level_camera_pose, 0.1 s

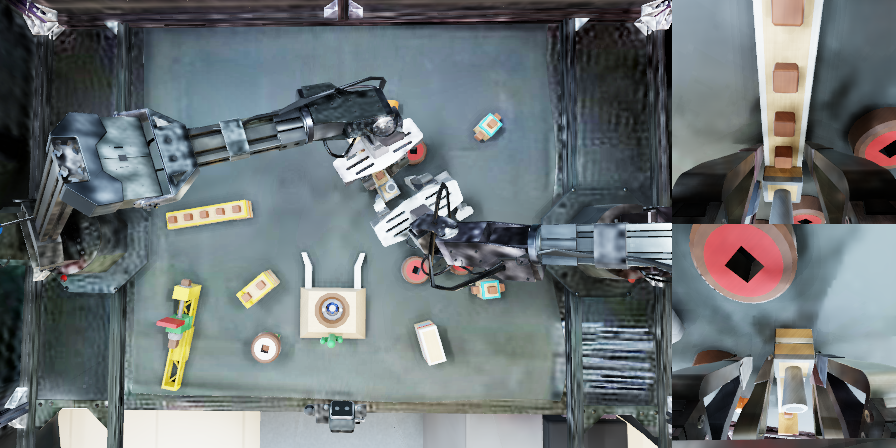R 97 662 88, -24 87 43, -86 1 -50, 52. L 71 686 117, 12 97 -23, 86 2 52, 31. Camera 700, -2 100 4, 100 2 0
R524665272476587543414501450052 L518671279512597477586502552031

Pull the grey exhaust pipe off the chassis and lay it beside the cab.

R523665273475586544413500450050 L518669279512597478586501551000
